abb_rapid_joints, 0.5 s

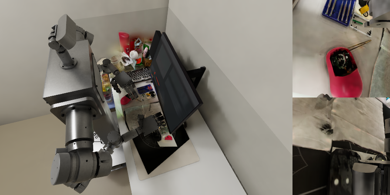R joints -131 98 -142 114 53 28 108, 335 -117 55, 11 53 -84, -95 30 7, 84, tips -60 -46 148, -84 -142 146, -60 -160 143, -6 -90 64. L joints -50 -91 -103 126 -93 -76 -77, 221 139 86, -6 -4 -100, 76 -65 -2, 109, tips -61 56 144, -86 178 129, -64 203 126, -11 105 32. Camera 181 -537 973, 16 55 -82, 96 -28 0
T_ROB_R: MoveAbsJ [-131.1,97.6,-142.0,114.1,52.7,27.9,108.2], vmax, fine, tool0;
T_ROB_R: g_MoveTo 83.9;
T_ROB_R: Set_thumb [-59.6,-45.8,147.6];
T_ROB_R: Set_index [-84.0,-141.6,146.0];
T_ROB_R: Set_middle [-59.5,-160.1,143.5];
T_ROB_R: Set_ring [-5.6,-90.1,64.2];
T_ROB_L: MoveAbsJ [-49.6,-90.9,-103.5,126.1,-93.1,-76.4,-77.3], vmax, fine, tool0;
T_ROB_L: g_MoveTo 109.2;
T_ROB_L: Set_thumb [-61.0,55.5,144.3];
T_ROB_L: Set_index [-86.0,177.6,129.5];
T_ROB_L: Set_middle [-63.8,202.8,125.9];
T_ROB_L: Set_ring [-11.1,104.9,32.2];

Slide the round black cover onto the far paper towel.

T_ROB_R: MoveAbsJ [-130.7,97.1,-140.8,114.3,53.6,27.5,108.5], vmax, fine, tool0;
T_ROB_R: g_MoveTo 87.0;
T_ROB_R: Set_ring [-5.6,-90.1,64.0];
T_ROB_L: MoveAbsJ [-50.0,-91.0,-103.5,126.0,-93.1,-76.5,-77.6], vmax, fine, tool0;
T_ROB_L: g_MoveTo 112.0;
T_ROB_L: Set_thumb [-61.0,55.8,144.2];
T_ROB_L: Set_index [-85.7,177.1,129.5];
T_ROB_L: Set_middle [-63.5,202.4,126.0];
T_ROB_L: Set_ring [-11.1,104.9,32.3];
